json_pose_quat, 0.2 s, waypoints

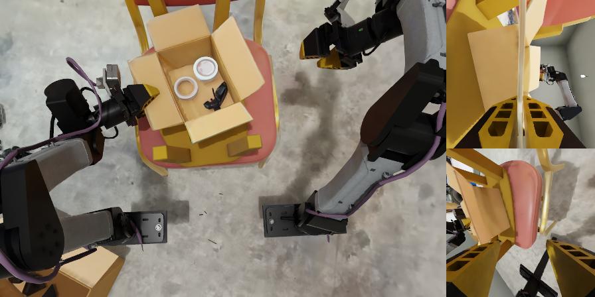R 374 -246 600, 2 62 -79, 3 -79 -62, 70. L 313 130 575, 49 -85 -20, 10 -17 98, 5. Camera 62 -8 1170, 19 -3 -98, -5 -100 2
{"right": {"position": [0.374, -0.246, 0.600], "rotation": [0.326, -0.945, -0.009, -0.015], "gripper": 0.070}, "left": {"position": [0.313, 0.130, 0.575], "rotation": [0.614, 0.747, 0.200, 0.161], "gripper": 0.005}}

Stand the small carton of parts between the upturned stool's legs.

{"right": {"rotation": [0.325, -0.945, -0.010, -0.014]}, "left": {"position": [0.311, 0.129, 0.573], "rotation": [0.613, 0.747, 0.203, 0.155], "gripper": 0.001}}
